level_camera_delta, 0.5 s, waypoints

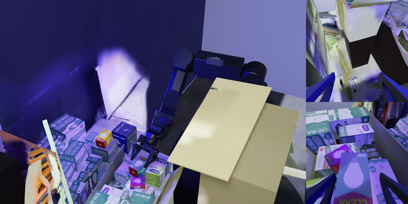R -64 1146 1190, -51 52 -69, -81 -1 59, 74. L 316 1255 1494, -65 45 -61, -68 1 73, 74. Base. Camera 1427, 0 56 83, 100 0 0

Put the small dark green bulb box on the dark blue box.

R505505498500499498501 L500500500500500500501 B500500500
